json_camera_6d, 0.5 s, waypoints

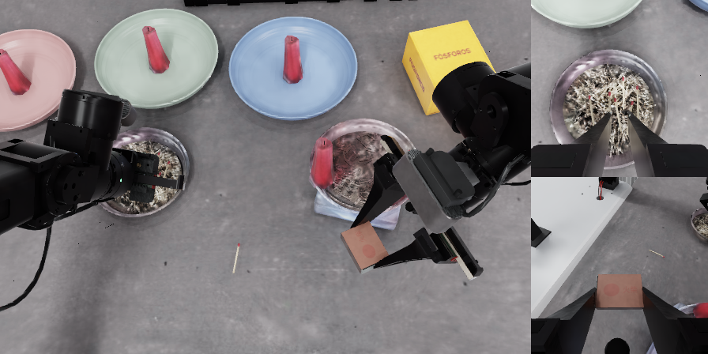R 118 72 611, -66 59 46, -40 -80 45, 48. L -172 -4 755, 15 -3 99, 98 15 -15, 19. Camera 705, -6 -46 -88
{"right": {"position": [0.118, 0.072, 0.611], "rotation": [-0.633, -0.113, -0.766, -0.403, -0.797, 0.451], "gripper": 0.048}, "left": {"position": [-0.172, -0.004, 0.755], "rotation": [0.149, -0.988, -0.051, 0.977, 0.155, -0.146], "gripper": 0.019}}

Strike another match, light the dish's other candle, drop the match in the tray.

{"right": {"position": [0.118, 0.072, 0.611], "rotation": [-0.632, -0.114, -0.766, -0.403, -0.797, 0.451], "gripper": 0.041}, "left": {"position": [-0.047, 0.097, 0.702], "rotation": [0.112, -0.993, -0.042, 0.986, 0.116, -0.116], "gripper": 0.020}}
